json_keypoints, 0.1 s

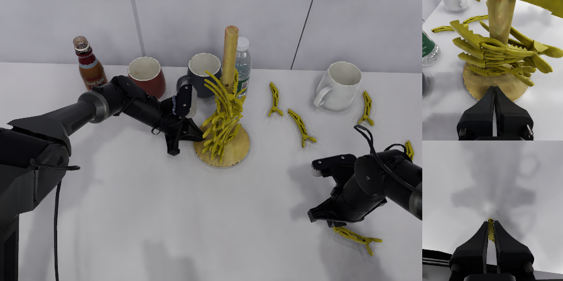R 233 -251 38, 0 0 -100, 23 -97 0, 9. L 431 29 20, 2 -72 -70, -100 -1 -2, 0. Camera 1 4 695, 53 0 -85, 2 -100 2
{"right": {"points": [233.6, -250.6, 157.8, 230.1, -237.1, 37.7, 236.7, -265.1, 37.8]}, "left": {"points": [427.9, 115.0, 104.2, 420.8, 29.0, 20.3, 440.8, 29.2, 20.7]}}

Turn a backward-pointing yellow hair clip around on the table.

{"right": {"points": [233.1, -250.3, 150.7, 230.6, -241.2, 30.6, 235.3, -260.7, 30.7]}, "left": {"points": [427.1, 116.4, 96.7, 418.9, 32.6, 10.6, 438.9, 32.8, 10.8]}}
